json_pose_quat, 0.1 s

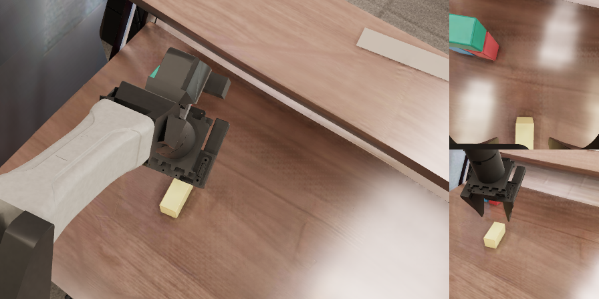R 300 57 64, 35 8 -93, 22 -97 0, 65. Camera 56 -212 834, 37 27 -89, 59 -80 0
{"arm": {"position": [0.300, 0.057, 0.064], "rotation": [0.020, -0.977, -0.111, -0.182], "gripper": 0.065}}

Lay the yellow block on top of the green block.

{"arm": {"position": [0.297, 0.055, 0.063], "rotation": [0.020, -0.977, -0.110, -0.180]}}
